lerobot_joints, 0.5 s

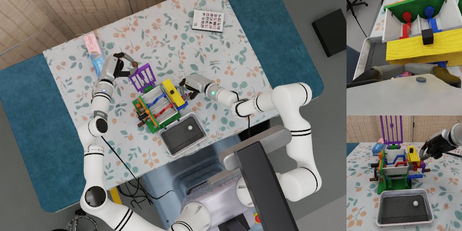R joints 81 -69 -2 -100 -11 34 6, 428 -58 137, -27 73 -63, 96 12 -27, 0, tips -11 84 125, -9 110 131, -17 87 81, -34 86 77, -53 91 74. L joints -69 -72 -38 -52 34 -16 -17, 592 70 300, -18 -88 -44, 96 -7 -26, 21, tips -5 72 133, -4 118 140, 7 85 85, 25 87 81, 44 93 78. Camera 255 77 1385, 10 -5 -99, -44 -90 0
{"right_j1.pos": 80.5, "right_j2.pos": -69.4, "right_j3.pos": -2.2, "right_j4.pos": -99.8, "right_j5.pos": -11.4, "right_j6.pos": 33.8, "right_j7.pos": 6.4, "right_grip.pos": 0, "right_thumb_x.pos": -10.8, "right_thumb_y.pos": 84.1, "right_thumb_z.pos": 125.4, "right_index_x.pos": -8.6, "right_index_y.pos": 110.2, "right_index_z.pos": 130.9, "right_middle_x.pos": -16.5, "right_middle_y.pos": 86.5, "right_middle_z.pos": 81.5, "right_ring_x.pos": -34.4, "right_ring_y.pos": 86.2, "right_ring_z.pos": 76.8, "right_little_x.pos": -53.4, "right_little_y.pos": 91.1, "right_little_z.pos": 73.5, "left_j1.pos": -68.7, "left_j2.pos": -71.6, "left_j3.pos": -37.9, "left_j4.pos": -52.1, "left_j5.pos": 34.4, "left_j6.pos": -16.3, "left_j7.pos": -16.8, "left_grip.pos": 21, "left_thumb_x.pos": -5.3, "left_thumb_y.pos": 72.1, "left_thumb_z.pos": 133.2, "left_index_x.pos": -3.5, "left_index_y.pos": 118.2, "left_index_z.pos": 140.1, "left_middle_x.pos": 7.2, "left_middle_y.pos": 85.4, "left_middle_z.pos": 85.1, "left_ring_x.pos": 25.1, "left_ring_y.pos": 86.7, "left_ring_z.pos": 80.8, "left_little_x.pos": 43.6, "left_little_y.pos": 92.7, "left_little_z.pos": 78.2}

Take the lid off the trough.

{"right_j1.pos": 80.5, "right_j2.pos": -69.4, "right_j3.pos": -2.2, "right_j4.pos": -99.8, "right_j5.pos": -11.4, "right_j6.pos": 33.8, "right_j7.pos": 6.4, "right_grip.pos": 0, "right_thumb_x.pos": -10.8, "right_thumb_y.pos": 84.1, "right_thumb_z.pos": 125.4, "right_index_x.pos": -8.6, "right_index_y.pos": 110.1, "right_index_z.pos": 130.9, "right_middle_x.pos": -16.6, "right_middle_y.pos": 86.5, "right_middle_z.pos": 81.6, "right_ring_x.pos": -34.4, "right_ring_y.pos": 86.2, "right_ring_z.pos": 76.8, "right_little_x.pos": -53.4, "right_little_y.pos": 91.1, "right_little_z.pos": 73.5, "left_j1.pos": -68.9, "left_j2.pos": -71.8, "left_j3.pos": -38.1, "left_j4.pos": -51.4, "left_j5.pos": 34.1, "left_j6.pos": -17.0, "left_j7.pos": -16.6, "left_grip.pos": 40, "left_thumb_x.pos": -5.3, "left_thumb_y.pos": 71.9, "left_thumb_z.pos": 133.3, "left_index_x.pos": -3.5, "left_index_y.pos": 118.2, "left_index_z.pos": 140.1, "left_middle_x.pos": 7.2, "left_middle_y.pos": 85.4, "left_middle_z.pos": 85.2, "left_ring_x.pos": 25.1, "left_ring_y.pos": 86.7, "left_ring_z.pos": 80.7, "left_little_x.pos": 43.6, "left_little_y.pos": 92.7, "left_little_z.pos": 78.1}
